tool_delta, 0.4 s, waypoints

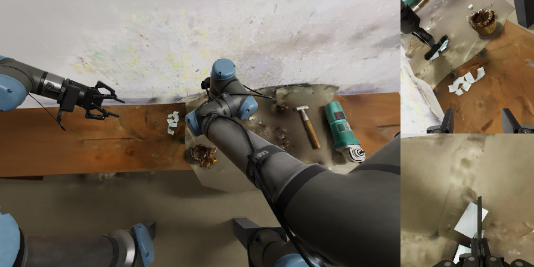R 75 712 345, 0 100 0, 94 0 33, 5. L -308 555 293, 73 68 -3, -43 43 -79, 55. Camera 736, 1 95 33, 100 -1 0

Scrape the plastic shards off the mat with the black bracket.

R499475501500500500495 L500500500500500500501
